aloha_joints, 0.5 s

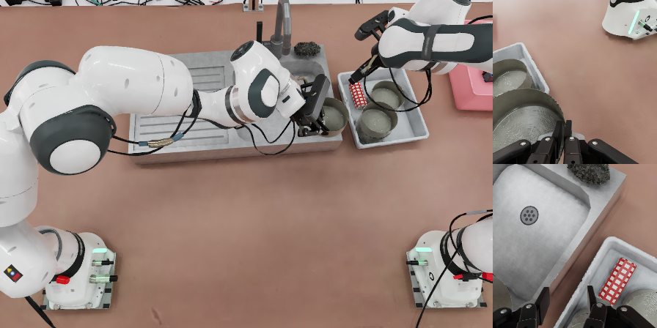R joints 10 5 11 -134 24 147 -38, 514 -301 189, 11 28 -95, 65 -75 -14, 47. L joints -42 39 -21 -96 -48 151 97, 338 -185 175, -23 -67 -71, -92 38 -6, 8. Camera -99 33 1037, 36 1 -93, 0 -100 -1
[-0.739, 0.673, -0.371, -1.669, -0.845, 2.637, 1.697, 0.09, 0.167, 0.082, 0.188, -2.333, 0.422, 2.569, -0.667, 0.53]

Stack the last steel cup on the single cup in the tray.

[-0.737, 0.673, -0.372, -1.669, -0.845, 2.637, 1.697, 0.00, 0.228, -0.209, 0.215, -2.597, 0.955, 2.640, -1.392, 0.53]
